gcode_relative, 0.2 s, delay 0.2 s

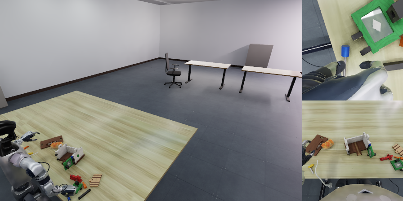R 128 -383 51, 2 10 -100, 97 -25 0, 22, tips -4 77 134, -2 113 132, -11 81 87, -26 81 86, -39 85 77. L 240 250 214, 76 -24 -60, 64 16 75, 43, tips 0 70 136, -1 127 135, 12 82 88, 27 82 88, 40 85 79. Camera -206 -1270 1109, 76 50 -41, 55 -84 0

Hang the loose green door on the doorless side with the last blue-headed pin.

T1 G91 G1 X-4.6 Y-3.1 Z-3.3 A-0.3 B-0.1 C-1.1 S19.8
T2 G91 G1 X0.0 Y0.0 Z0.0 A0.0 B0.0 C0.0 S46.0
